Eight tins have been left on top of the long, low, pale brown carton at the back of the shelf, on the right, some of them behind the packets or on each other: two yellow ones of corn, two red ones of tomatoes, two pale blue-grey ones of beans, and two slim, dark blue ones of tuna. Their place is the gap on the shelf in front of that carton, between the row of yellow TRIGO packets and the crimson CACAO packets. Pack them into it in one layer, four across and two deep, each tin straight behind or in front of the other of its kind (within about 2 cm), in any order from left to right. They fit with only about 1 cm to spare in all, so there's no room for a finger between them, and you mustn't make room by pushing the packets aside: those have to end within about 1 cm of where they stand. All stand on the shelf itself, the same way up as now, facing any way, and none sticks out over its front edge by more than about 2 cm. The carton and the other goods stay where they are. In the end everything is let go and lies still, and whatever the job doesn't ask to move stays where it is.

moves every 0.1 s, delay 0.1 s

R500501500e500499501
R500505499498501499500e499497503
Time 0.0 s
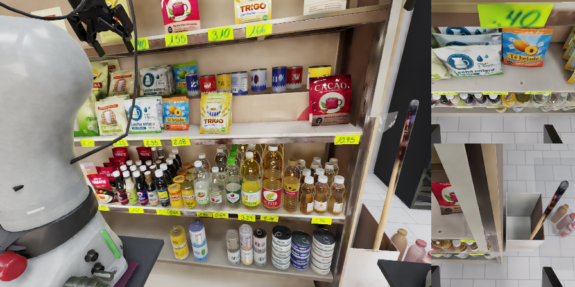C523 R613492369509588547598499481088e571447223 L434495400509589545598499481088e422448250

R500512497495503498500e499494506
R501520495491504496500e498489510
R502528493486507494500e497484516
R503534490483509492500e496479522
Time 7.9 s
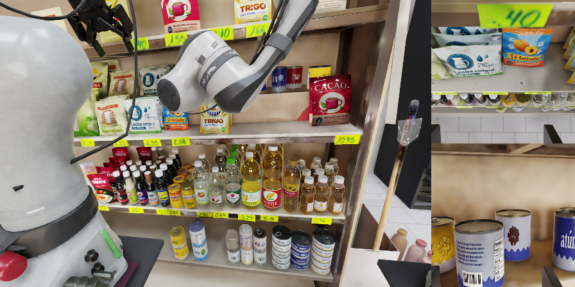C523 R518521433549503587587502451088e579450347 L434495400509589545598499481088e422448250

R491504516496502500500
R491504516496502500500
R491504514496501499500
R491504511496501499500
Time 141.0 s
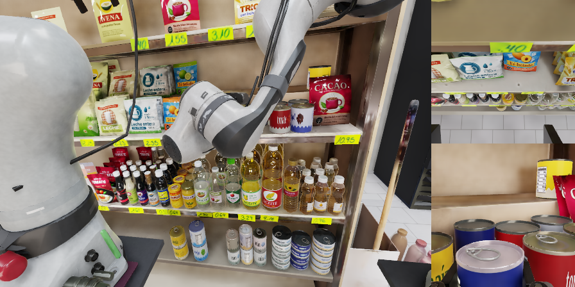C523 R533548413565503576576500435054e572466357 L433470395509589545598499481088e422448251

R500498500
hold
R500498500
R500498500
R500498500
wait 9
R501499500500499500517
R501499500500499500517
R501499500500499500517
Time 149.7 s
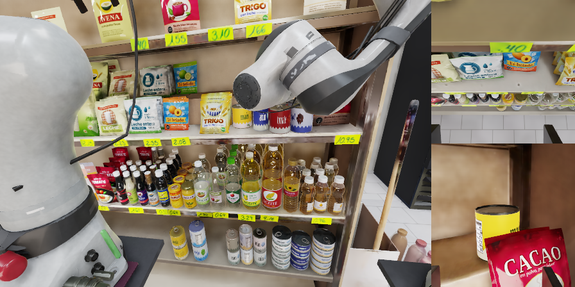C523 R574525415565506576576502435088e624456338 L433470395509589545598499481088e422448251

R519479511500490497500
R516481507500490497500
R514490501500493497500
R506500496499495497500
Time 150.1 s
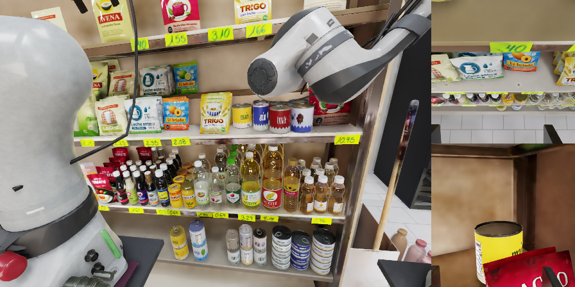C523 R579518420562506579579502438088e630452329 L433470395509589545598499481088e422448251

R497504495499495497500
R493503496499495497500
R494502497500496497500
R497501497500497497500
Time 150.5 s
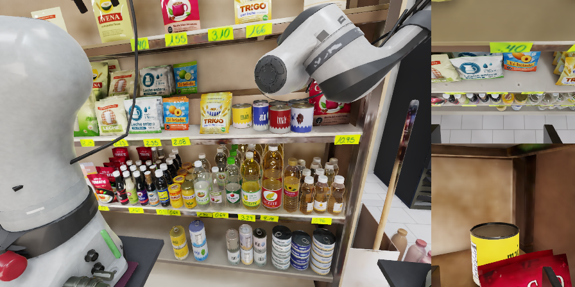C523 R579519419560507580580501440088e631450326 L433470395509589545598499481088e422448251

hold
R502500499
R503501500
R503501500
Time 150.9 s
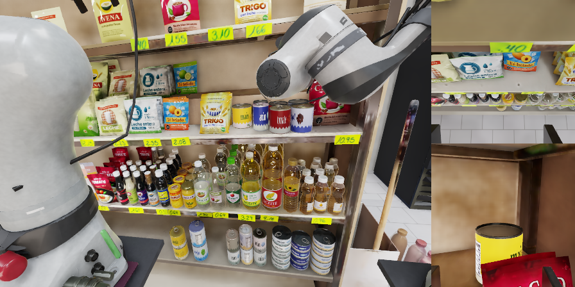C523 R579519419558505581582498442088e629447325 L433470395509589545598499481088e422448251

hold
hold
hold
hold
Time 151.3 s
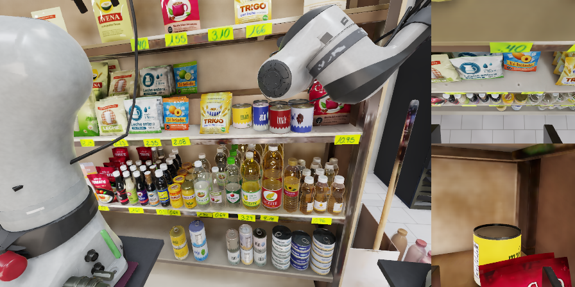C523 R579518419558504581581499442088e629447324 L433470395509589545598499481088e422448251

R507502509
R514502519
R520502528
R525502535
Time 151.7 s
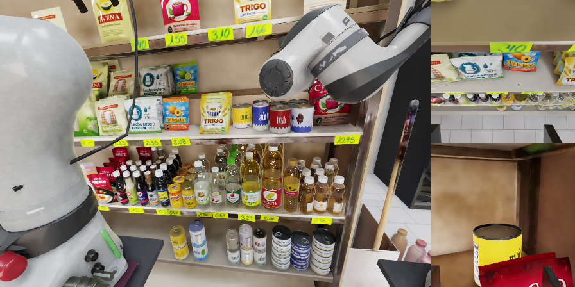C523 R581519420558505582582500442088e630447323 L433470395509589545598499481088e422448251

R526501538
R524500538
R523499538
R521499536
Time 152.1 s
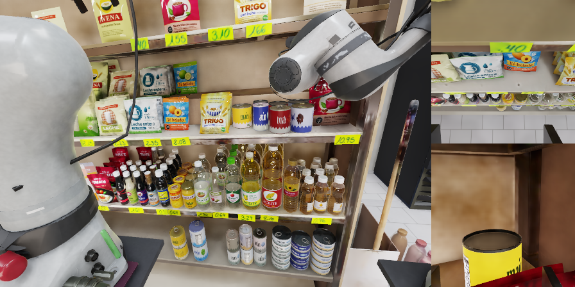C523 R588519429558506581581502442088e632448321 L433470395509589545598499481088e422448251

R516500529e492494501
R514500525e490492502
R512499523
R510498521
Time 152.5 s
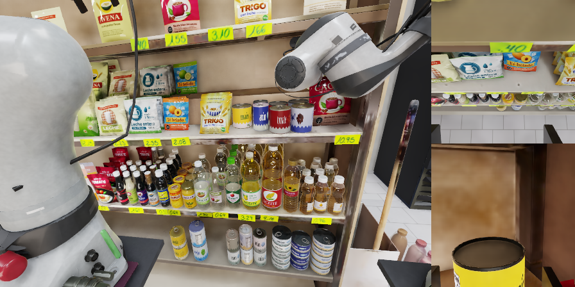C523 R593520436558507581581502441088e633448321 L433470395509589545598499481088e422448251

R509498520
R506499516e487492504
R505500514e487491504
R504500513
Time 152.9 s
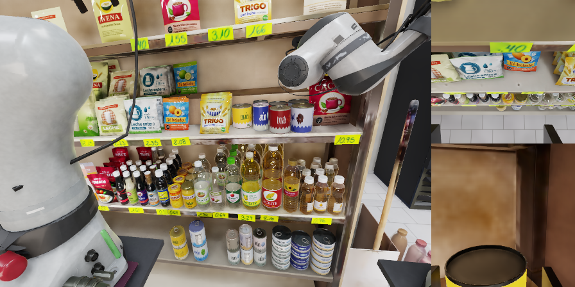C523 R596519440558506581581501442088e632446320 L433470395509589545598499481088e422448251

R504499514
R504500514
R504500514
R502501512e487493505
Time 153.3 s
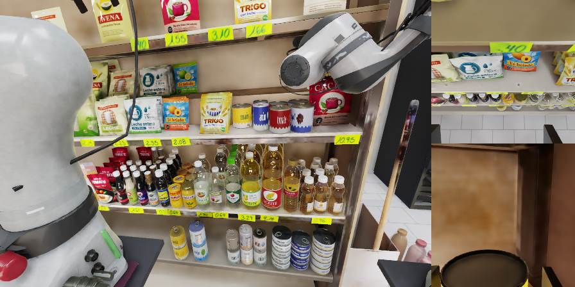C523 R598519442558506581581500442088e630445320 L433470395509589545598499481088e422448251

R501501510e487493505
R500500508
R499499506
R499500505
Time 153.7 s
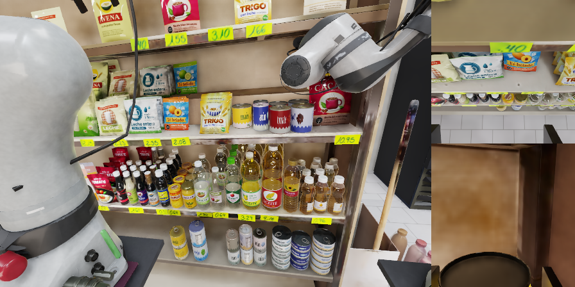C523 R598519444558506581581500442088e629444320 L433470395509589545598499481088e422448251

R500501505
R500501504
R500501503
hold
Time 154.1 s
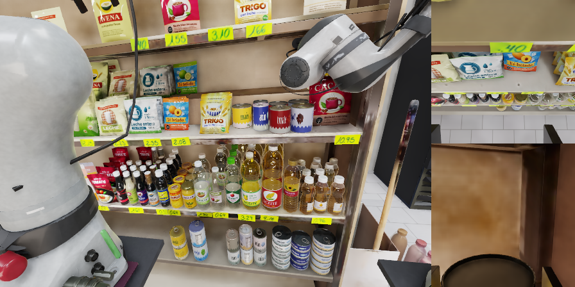C523 R598519445558505582582500442088e628444321 L433470395509589545598499481088e422448251

hold
R501502499
R501502498
R501501499
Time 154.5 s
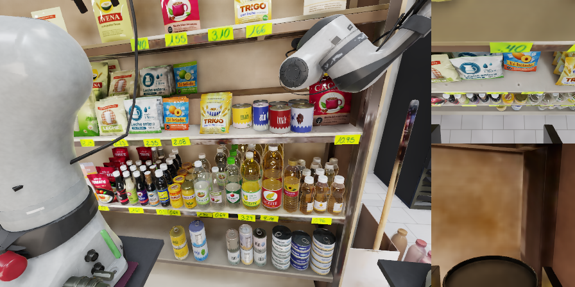C523 R598519445558505581581499442088e627443322 L433470395509589545598499481088e422448251

hold
hold
R500500499500500501460
R500500499500500501460
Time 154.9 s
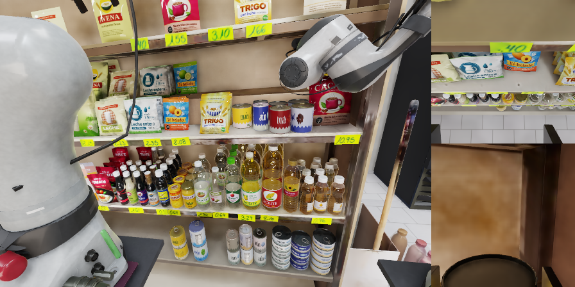C523 R598519445558505581581499442087e627443322 L433470395509589545598499481088e422448251

R501493502502500500460
R501485505503500499460
R492485509504500498460e487494505
R484484512505500497460e482495512
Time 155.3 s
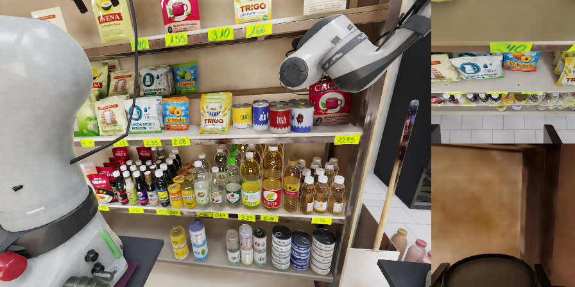C523 R598519445558505581581500442074e626443322 L433470395509589545598499481088e422448251

R470484515506499496460
R460484516507499495490
R454483513507500495490
R452485510508500495490
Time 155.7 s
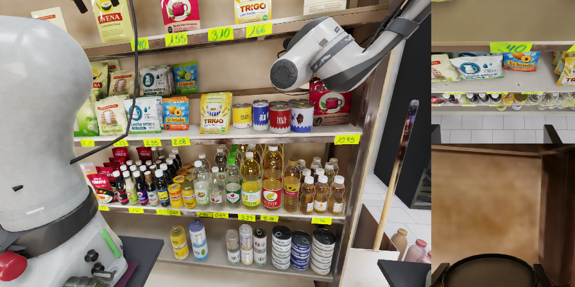C523 R590518449556502583583500444074e622444327 L433470395509589545598499481088e422448251

R466488506506501496490
R468491499506501496490e478504519
R469494492505501497490e479504517
R476495491505501497490
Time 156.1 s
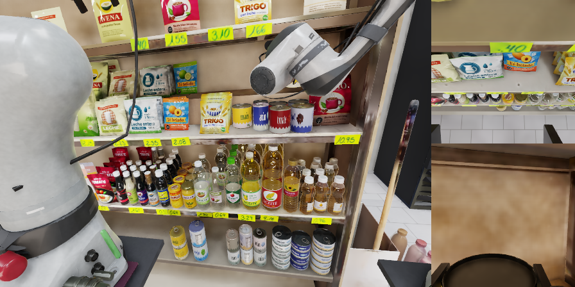C523 R577515450555496584584500445074e614444333 L433470395509589545598499481088e422448251

R472495484505500497490
R470495478504499497490
R476495478504499497490
R473496473503499498490
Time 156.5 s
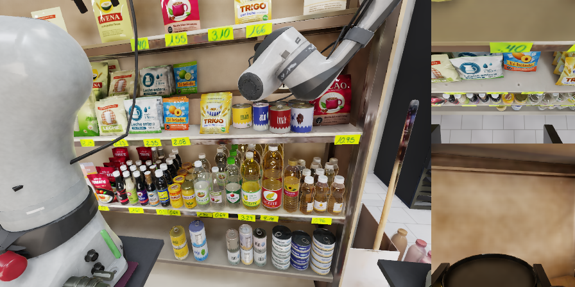C523 R567515447553494585585501447074e609445336 L433470395509589545598499481088e422448251

R470495470502498498490
R470494470
R466493468500497499490
R465492467500497500490
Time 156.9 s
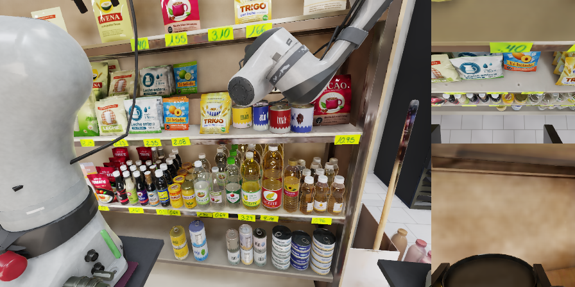C523 R558516440550494586586500450074e606444338 L433470395509589545598499481088e422448251

R469492470499498500490
R468492469499498500490
R467492469498497501490
R465493468498497501490
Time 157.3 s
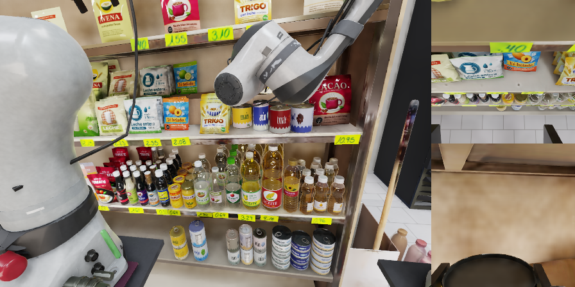C523 R547515433546497589589501454074e603443338 L433470395509589545598499481088e422448251

R464494468497497501490
R463497468496497501490
R462498468495497501490
R472498475496498500490
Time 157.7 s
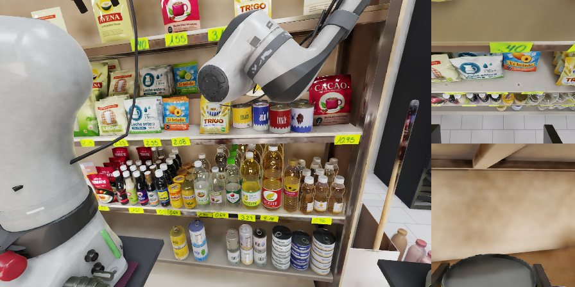C523 R535516424542503591591502458074e600443338 L433470395509589545598499481088e422448251

R474503476496498500490
R474509477496497500490
R477510479496498499490
R481520482496498500490
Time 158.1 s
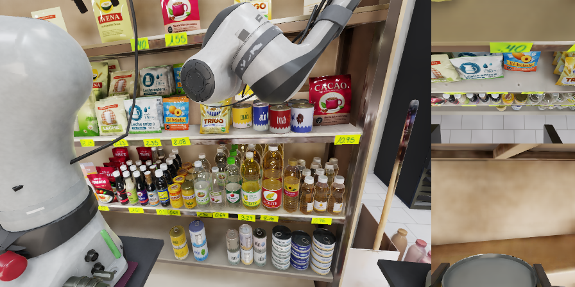C523 R525518417537508593593502463074e596444341 L433470395509589545598499481088e422448251

R487530486497498500490
R494527492e492516516
R498533497500498499490e491517516
R499532501502497499490
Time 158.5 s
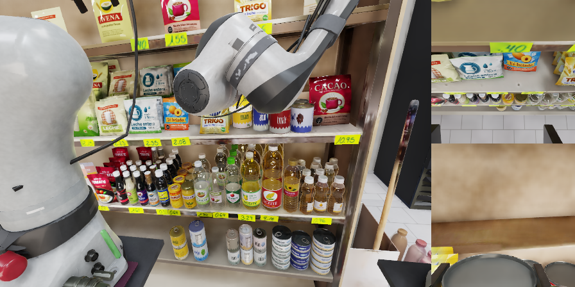C523 R521527413534513593594501466074e593447344 L433470395509589545598499481088e422448251

R498531503503496499490
R496529505504495499490
R495525505505495498490
R494520505505495498490
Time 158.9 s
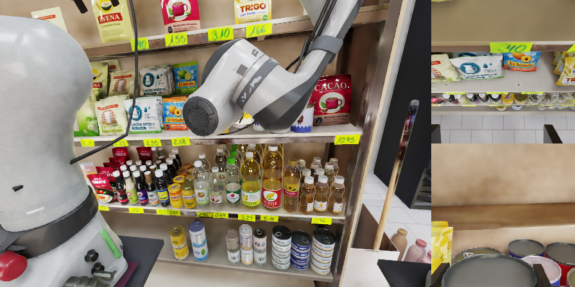C523 R522537414532512594595500467074e590450347 L433470395509589545598499481088e422448251

R494514504505495499490
R494509503505496499490
R494506503504497499490
R494506502504498499490
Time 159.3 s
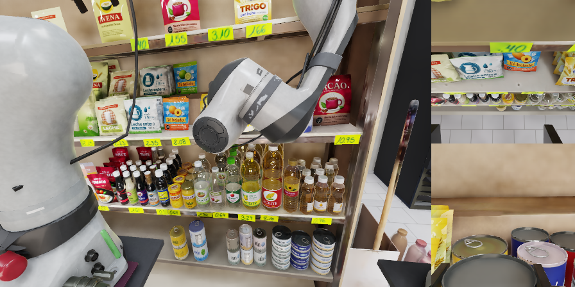C523 R522543415529510595596500471074e588453349 L433470395509589545598499481088e422448251

R493506501504498499490
R493507501504498499490
R493507501504498499490
R494504500504498499490
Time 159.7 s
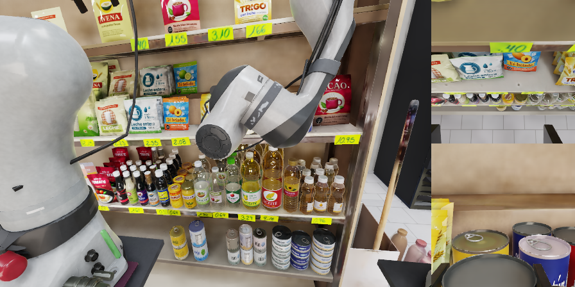C523 R522545416528509596596500472074e587454350 L433470395509589545598499481088e422448251

R494501500504498499490
R495498499504499499490
R495498499503499499490
R495498498503499499490
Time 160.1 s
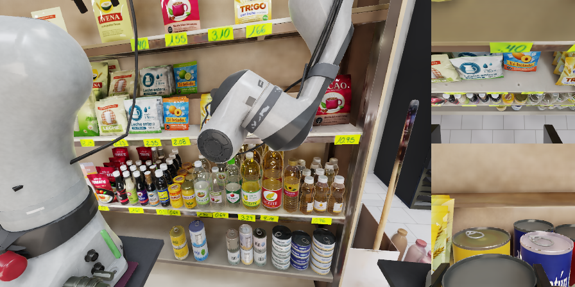C523 R522546416528508596596500472074e586455351 L433470395509589545598499481088e422448251

R494498498503499499490
R495499498
R497501498
hold
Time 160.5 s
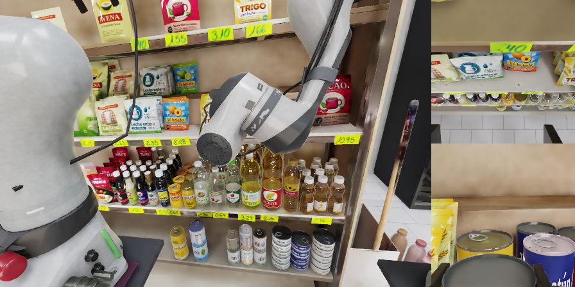C523 R521546416527506596596501473074e586457352 L433470395509589545598499481088e422448251

hold
R500498501
R500498501
R500498501
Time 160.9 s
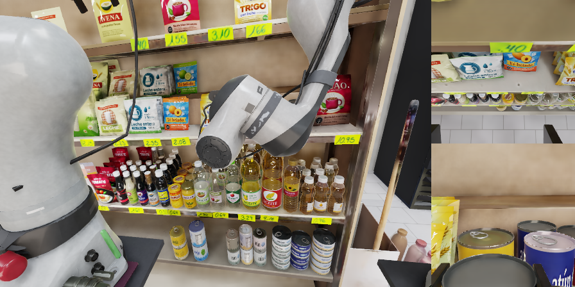C523 R521546416527505596596501473074e586458353 L433470395509589545598499481088e422448251

hold
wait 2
R500500501
R501501503
R501501502500500500514
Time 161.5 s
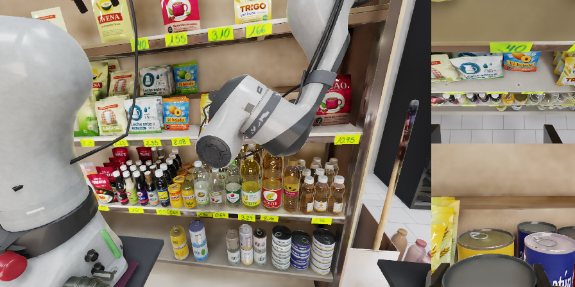C523 R521546416527505596596500473074e586458353 L433470395509589545598499481088e422448251

R501501502500500500514
R501501502500499500514
R501502501499499500510
R501504500
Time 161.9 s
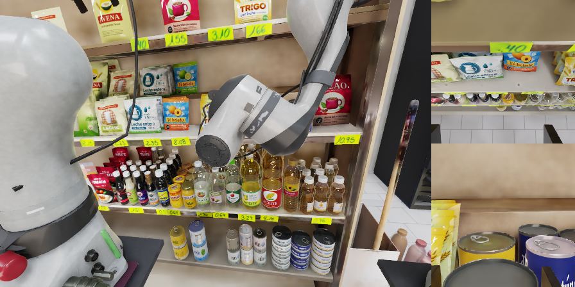C523 R520545417527504596596501473087e586458353 L433470395509589545598499481088e422448251

R502505499
R502505499
R502505499
R501504499
R501502499
hold
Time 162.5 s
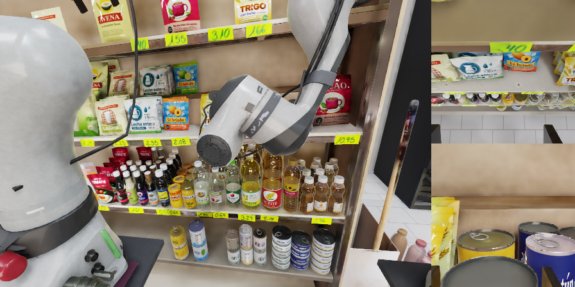C523 R521546417527505596596500473088e586458353 L433470395509589545598499481088e422448251

R497502487500498500500
R494504475501497500500
R492510466501493500500
R492513463502490501500
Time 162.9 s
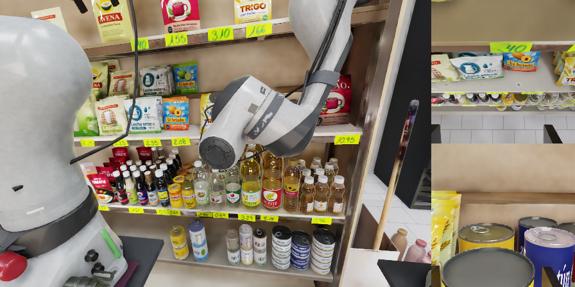C523 R520548414525507597597499475088e586458353 L433470395509589545598499481088e422448251

R494509471503492502500
R498509477503491502500
R498508482503491502500e498502501
R498506486504492502500e497501501
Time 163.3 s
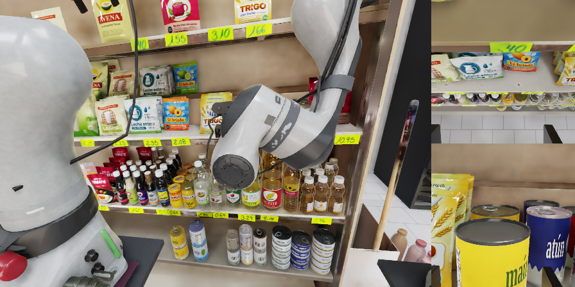C523 R519553405515508599599498485088e585458353 L433470395509589545598499481088e422448251

R498503490503495503500
R498499494503498503500
R496496502503499503460
R494494507503500503460
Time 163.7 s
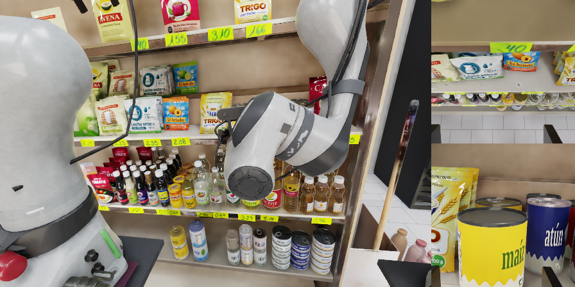C523 R519555402510507599599498490087e586458353 L433470395509589545598499481088e422448251

R494495508503500503460
R495496510502500503468
R495497512502500503477
R495498513502500503487
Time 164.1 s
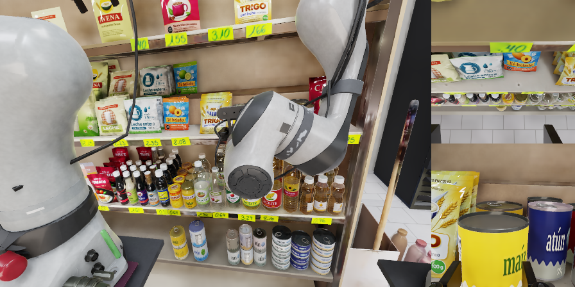C523 R519554404510506599599498490052e586458353 L433470395509589545598499481088e422448251

R495498514e494496498
R495499514e494495497
R495499512
R495499509
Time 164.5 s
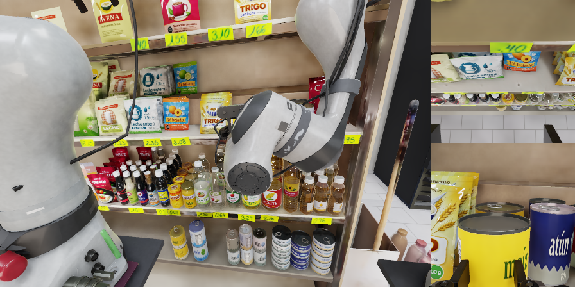C523 R519554406510506599599498490043e586457352 L433470395509589545598499481088e422448251

R494499506
R494499504
R494499503
R494499503
